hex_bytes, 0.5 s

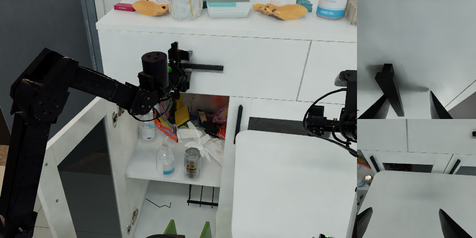R 336 382 547, 12 51 85, 99 0 -15, 88. L 32 381 857, 48 -4 88, -3 -100 -3, 49. Camera 609, 0 56 83, 100 0 0

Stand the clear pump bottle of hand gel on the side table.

8008008008008008000008955CE53692175FB4A00B
